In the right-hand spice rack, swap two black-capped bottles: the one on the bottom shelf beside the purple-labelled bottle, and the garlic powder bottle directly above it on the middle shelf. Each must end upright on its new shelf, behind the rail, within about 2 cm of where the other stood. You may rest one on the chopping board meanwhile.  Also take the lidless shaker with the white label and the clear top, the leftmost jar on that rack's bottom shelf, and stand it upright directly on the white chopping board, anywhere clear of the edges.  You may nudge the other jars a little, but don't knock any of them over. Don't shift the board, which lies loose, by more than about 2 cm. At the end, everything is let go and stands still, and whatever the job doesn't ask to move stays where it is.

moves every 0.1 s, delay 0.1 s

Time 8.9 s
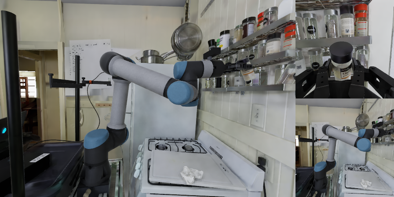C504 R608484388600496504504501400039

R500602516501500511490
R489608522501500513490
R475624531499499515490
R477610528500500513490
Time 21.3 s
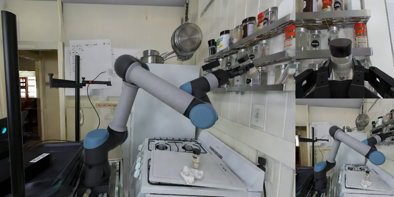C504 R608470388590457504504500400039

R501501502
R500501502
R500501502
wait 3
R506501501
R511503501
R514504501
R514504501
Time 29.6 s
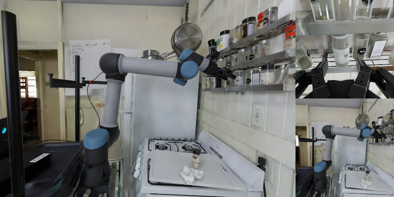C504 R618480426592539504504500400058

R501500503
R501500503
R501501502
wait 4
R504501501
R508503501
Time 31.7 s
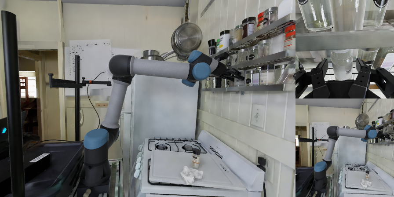C504 R631481428592539504504500400058

R503500500500500500468
R502500500500500500468
R501500500500500500471
R500500500500500500486
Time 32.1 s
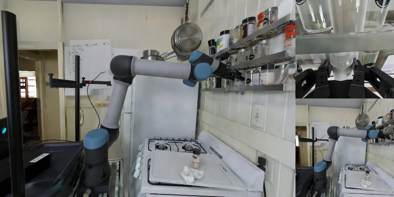C504 R632481428592539504504500400040

R501498500500500498485
R501495500500500496485
R501495500500500492490
R501498500501500490490
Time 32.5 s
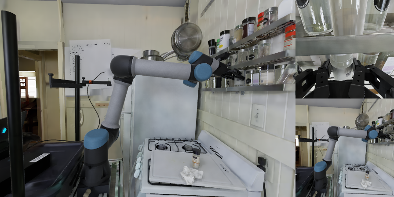C504 R632479428593536504504500400040

R499501500501500488490
R498501500501500488490
R496501498500500487490
R496501498501500487490
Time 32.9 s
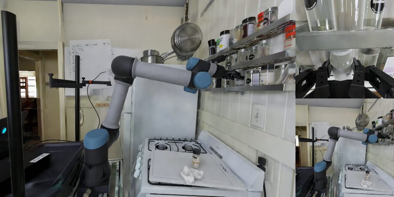C504 R631479428598521504504500400040

R495502498501500487490
R496502497501500488490
R495502497501500488490
R495502496501500487490
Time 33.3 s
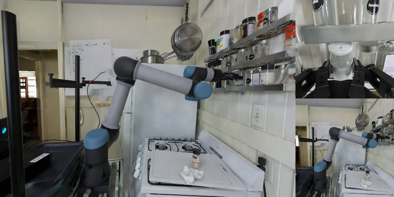C504 R629479429600503505505500400040

R494502496501500487490
R494502496500501487490
R493502496501501488490
R492501496501501488490
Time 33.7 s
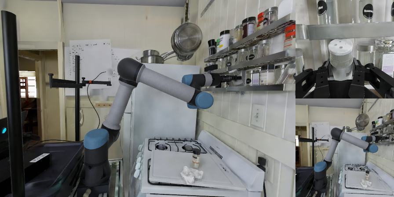C504 R627479428599486504504499400040

R491499497501500491490
R491496497500500494490
R490493496500500496490
R488491496500500496490
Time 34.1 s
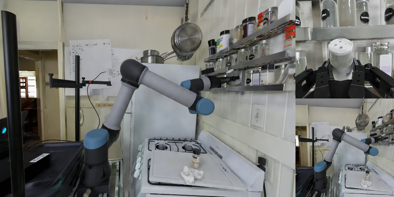C504 R624478428597477505505500400040

R486489496
R486488496
R485488496
R485488496
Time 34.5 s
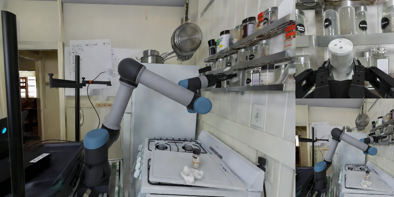C504 R620474428597475505505500400040

R482486496
R479483495
R471477495
R466473495
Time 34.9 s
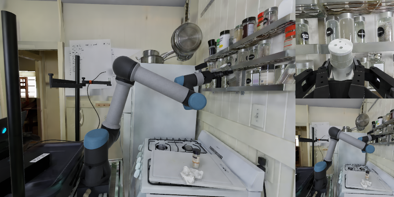C504 R612469428597475505505500400040

R467473495
R471477495
R483487496
R491494497
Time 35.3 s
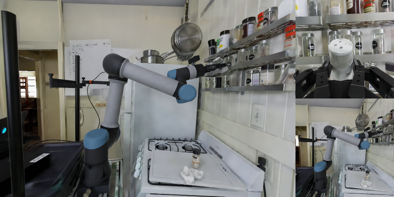C504 R603461427597475505505500400040

R499499497
R499499497
R499499497
R499499497
R499499498
hold
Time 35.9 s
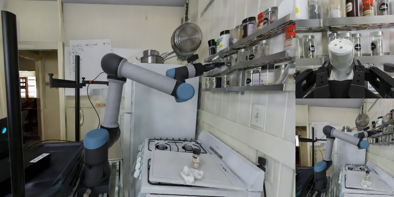C504 R602460427597474505505500400040

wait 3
R502512501500500502490
R508543503501500506490
R513588506501500512490
R512631511501500518490
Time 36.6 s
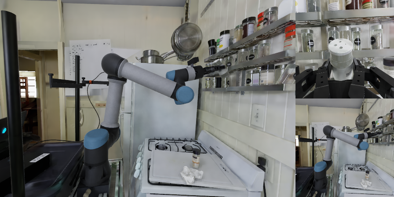C504 R604474427598481504505501400040

R502660516500500523490
R497609513500500516490
R484614515499500517490
R468628517499500520490
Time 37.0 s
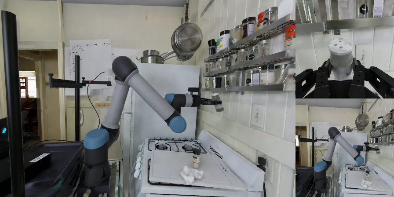C504 R604516430600501504504502400040

R471613515499499518490
R461599514499499517490
R450597514498499517490
R432617516497499522490
